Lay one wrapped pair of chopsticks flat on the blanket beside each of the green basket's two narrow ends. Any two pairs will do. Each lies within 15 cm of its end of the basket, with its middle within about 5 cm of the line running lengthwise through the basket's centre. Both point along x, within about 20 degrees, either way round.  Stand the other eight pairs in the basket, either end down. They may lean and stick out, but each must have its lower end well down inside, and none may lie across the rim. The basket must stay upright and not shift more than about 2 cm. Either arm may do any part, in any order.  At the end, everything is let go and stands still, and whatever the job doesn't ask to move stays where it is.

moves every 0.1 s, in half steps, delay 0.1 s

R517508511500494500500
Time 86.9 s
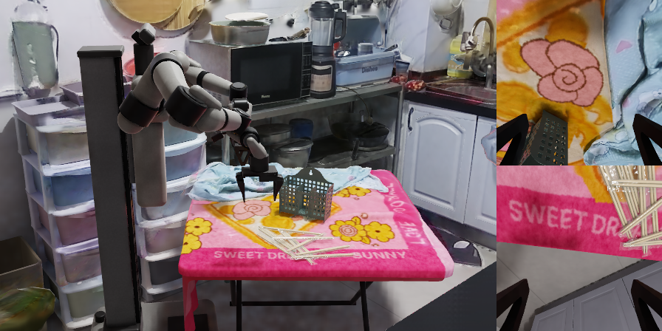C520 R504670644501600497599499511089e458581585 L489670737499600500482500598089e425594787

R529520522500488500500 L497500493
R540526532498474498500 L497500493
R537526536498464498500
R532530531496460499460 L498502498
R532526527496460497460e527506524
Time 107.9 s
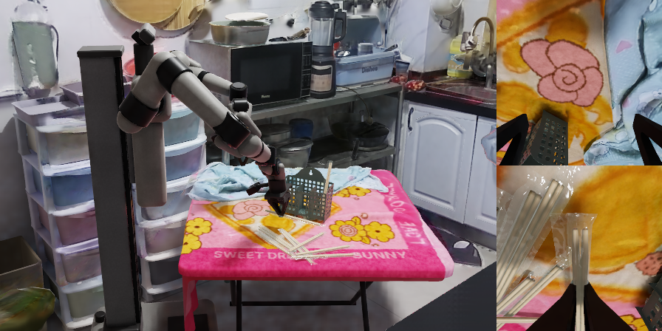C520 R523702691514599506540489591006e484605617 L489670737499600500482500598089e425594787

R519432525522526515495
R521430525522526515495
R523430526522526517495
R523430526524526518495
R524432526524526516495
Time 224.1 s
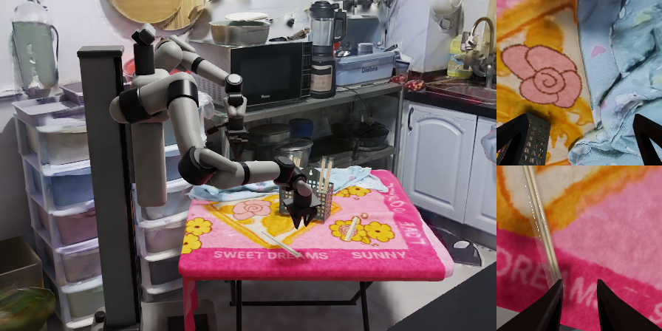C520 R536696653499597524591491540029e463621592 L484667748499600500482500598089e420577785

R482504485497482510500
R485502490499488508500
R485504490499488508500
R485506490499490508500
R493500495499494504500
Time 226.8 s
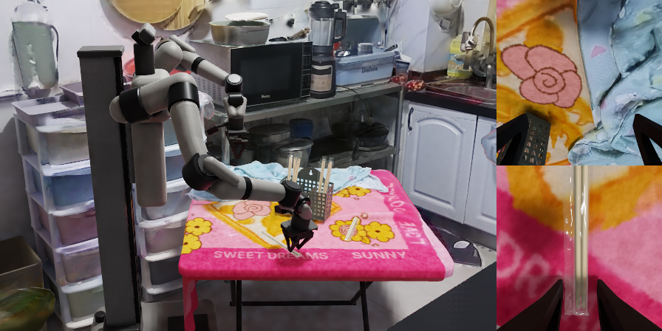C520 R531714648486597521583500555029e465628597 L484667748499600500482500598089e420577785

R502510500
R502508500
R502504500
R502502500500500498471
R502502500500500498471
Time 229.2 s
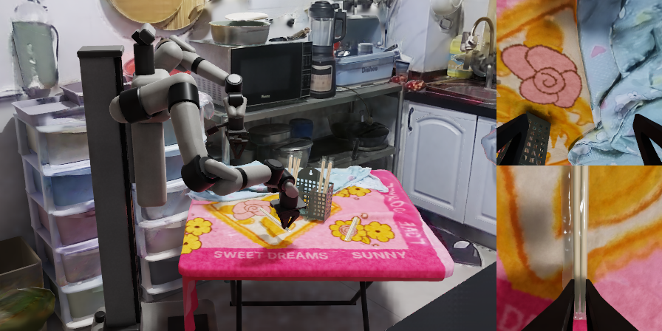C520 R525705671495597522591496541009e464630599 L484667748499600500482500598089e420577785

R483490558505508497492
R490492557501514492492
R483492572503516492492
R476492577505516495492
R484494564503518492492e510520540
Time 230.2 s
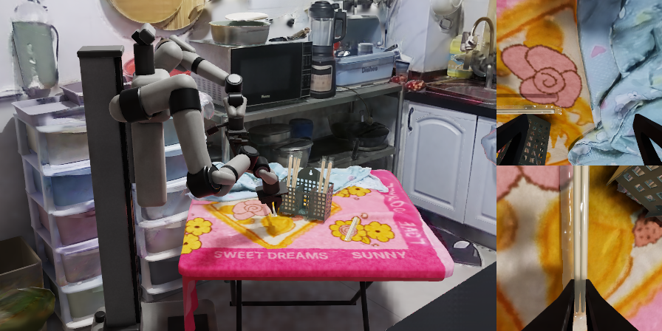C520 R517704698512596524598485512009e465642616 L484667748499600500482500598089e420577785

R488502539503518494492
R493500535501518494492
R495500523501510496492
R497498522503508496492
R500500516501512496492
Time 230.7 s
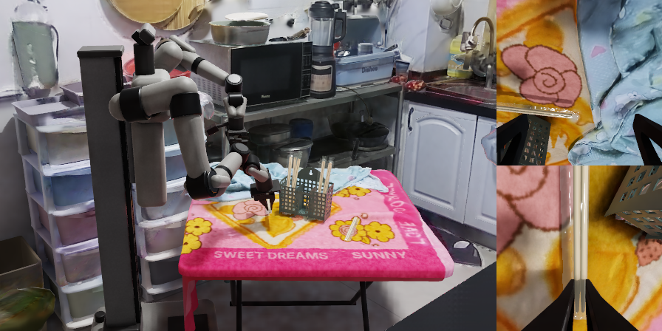C520 R514705706519595523598480499009e463647624 L484667748499600500482500598089e420577785

R495502518501512496492
R495498518503508496492
R498500514501510496492
R498500512501512496492
R498500512500506498492
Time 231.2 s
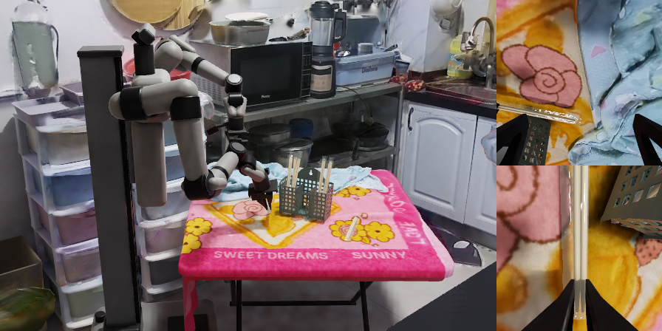C520 R513706709525594521597477488009e460650629 L484667748499600500482500598089e420577785

R496500512500504498492
R501500508500506498492
R499500510
R499498506
hold
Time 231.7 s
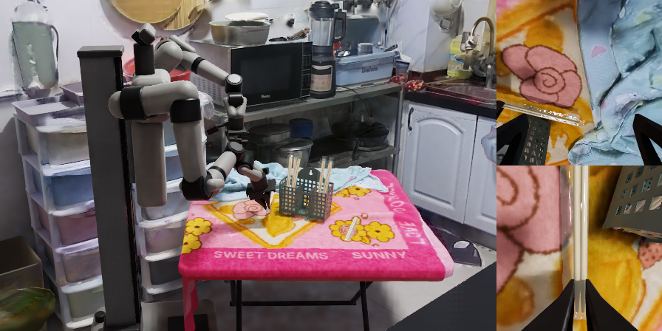C520 R512706711527594521596476483009e458652632 L484667748499600500482500598089e420577785

R504498501
R504498501
R504496501
R502496500
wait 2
R500512500
R500522500
R500524500
R498516500
R500510502
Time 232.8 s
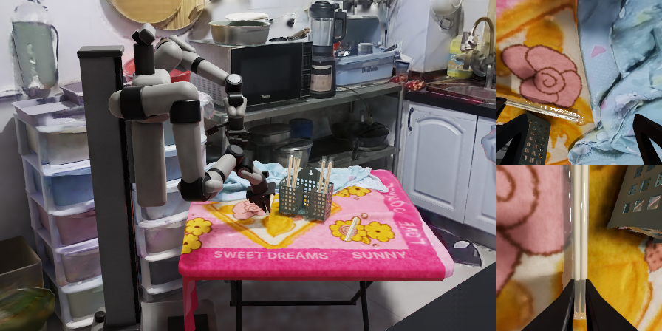C520 R512710711527594520596476484009e457653633 L484667748499600500482500598089e420577785

R504510503
R502512500
R502512498
R502512500
R502512500
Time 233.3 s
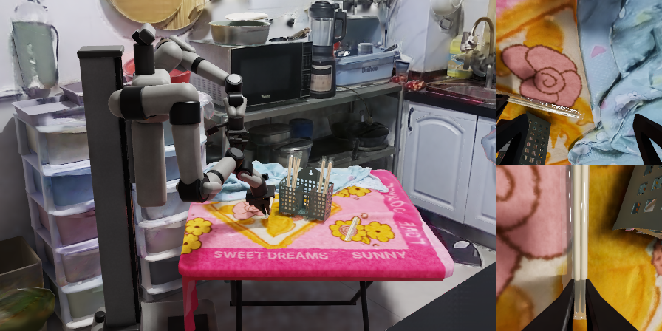C520 R512712711527594521596476484009e456654633 L484667748499600500482500598089e420577785

R500508502500500498518
R502504500502500498518
R504502501502500500515
hold
hold
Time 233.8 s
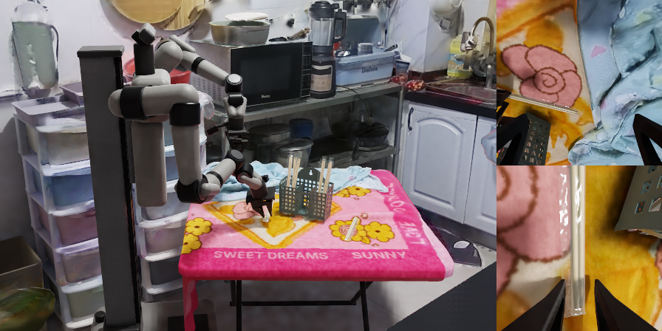C520 R512713711528594521596476484025e455654633 L484667748499600500482500598089e420577785

hold
R500474500
R498450500
R500418500
R506402499
R508410499
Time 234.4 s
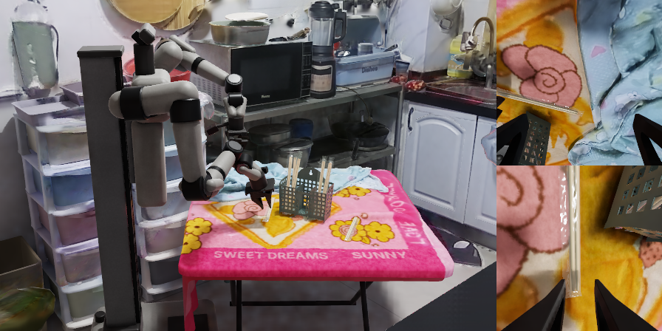C520 R512703711527594521596477483025e459651632 L484667748499600500482500598089e420577785

R508426499
R500464498
R498488498
R494502499
R492504499
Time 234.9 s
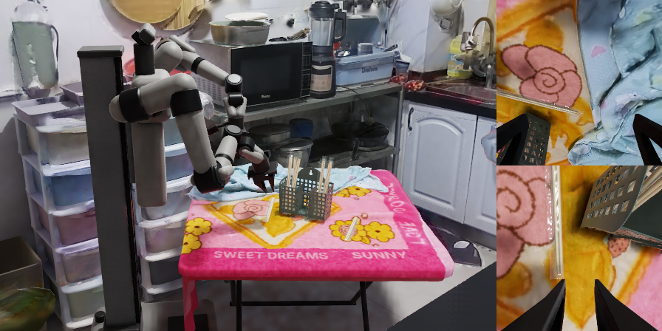C520 R514690711529593522595474483025e467645631 L484667748499600500482500598089e420577785

R492504499
R494502499
R496502499
hold
hold
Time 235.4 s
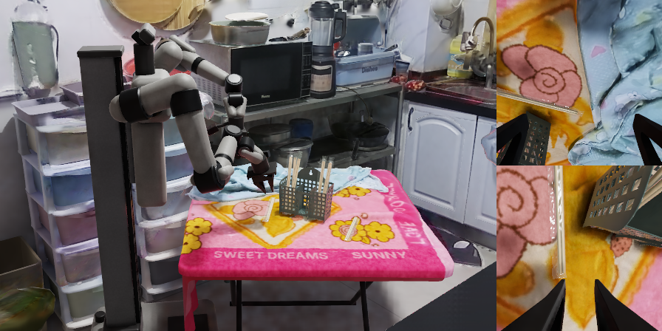C520 R513690711528594521595475483025e467645630 L484667748499600500482500598089e420577785

hold
hold
hold
hold
hold
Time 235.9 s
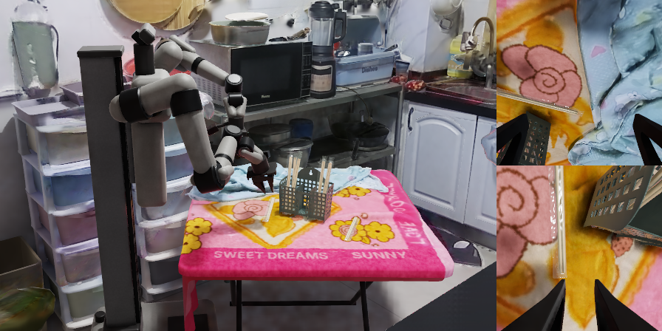C520 R513691711528594521595475483025e467645630 L484667748499600500482500598089e420577785

hold
hold
hold
hold
hold
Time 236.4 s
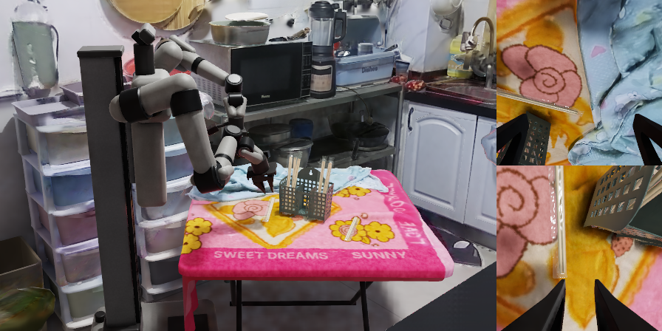C520 R513691711528594521595475483025e467645630 L484667748499600500482500598089e420577785

done
